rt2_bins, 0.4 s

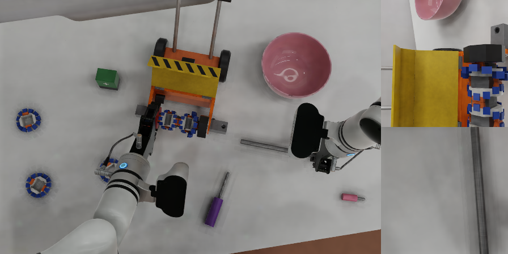R 295 -284 27, 2 5 -100, 94 -35 1, 10. L 406 43 107, 75 -30 -59, -56 19 -81, 45. Camera 152 9 975, 25 -4 -97, -15 -99 0

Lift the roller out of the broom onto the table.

0 128 127 120 129 129 128 148 113 121 118 86 154 135 254
